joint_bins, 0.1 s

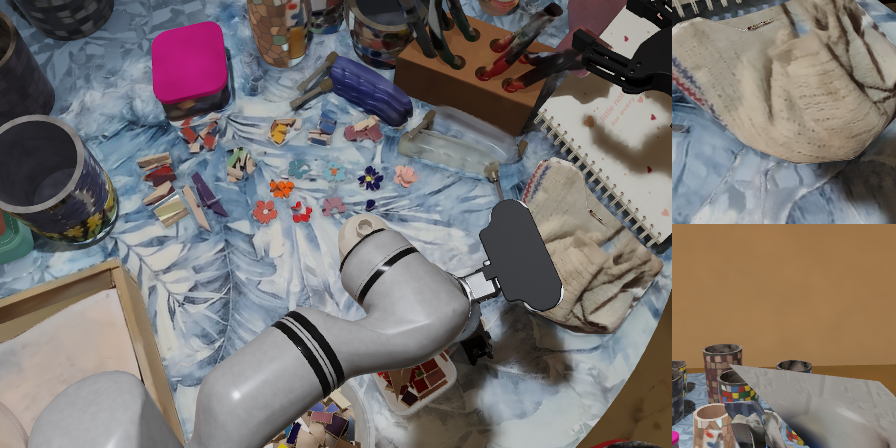R joints -12 121 -58 -105 -102 -58 118, 425 -326 254, 93 25 -26, 27 -96 4, 62. L joints -69 -128 133 57 122 60 -156, 245 -149 22, -3 -37 -93, -100 6 1, 21. Camera 147 58 797, 32 -13 -94, -36 -93 0

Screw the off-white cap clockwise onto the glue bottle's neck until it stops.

128 126 128 130 133 125 121 155 127 129 127 131 128 130 126 0
